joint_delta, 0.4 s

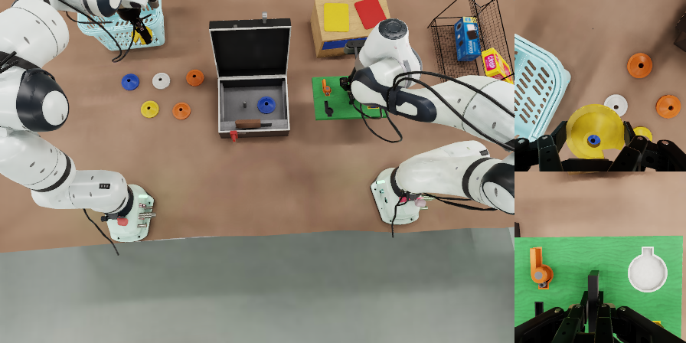R joints 13 -27 16 -157 9 132 23, 322 -348 192, 0 0 -100, -3 -100 0, 13. L joints -3 10 -11 -112 3 121 43, 578 396 233, -1 0 -100, -85 -53 1, 76. Camera -156 16 1217, 20 0 -98, -6 -100 -1

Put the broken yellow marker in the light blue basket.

R500500500500500500500487 L516624519673521457541460
